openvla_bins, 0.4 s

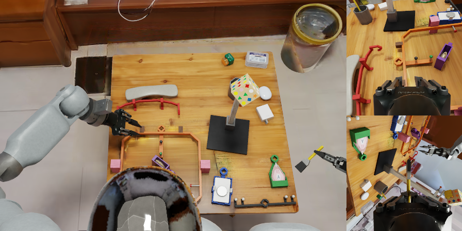R 436 113 1140, -76 -38 52, -52 -12 -85, 7. L -122 54 1353, 63 31 71, -6 93 -35, 30. Camera 1318, 0 -44 -90

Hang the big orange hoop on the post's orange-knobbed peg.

129 130 126 127 127 128 0 132 126 134 116 127 121 73
